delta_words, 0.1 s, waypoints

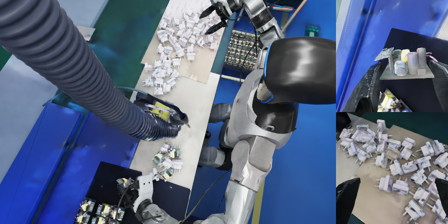R 149 584 572, -78 59 -18, -17 7 98, 82. L -146 673 -46, -65 56 52, 71 68 17, 48. Camera 758, 0 95 32, 100 0 0

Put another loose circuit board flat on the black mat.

L left 13 down 6 near 11 tipaway 16 ccw 13 tipright 3 close 43
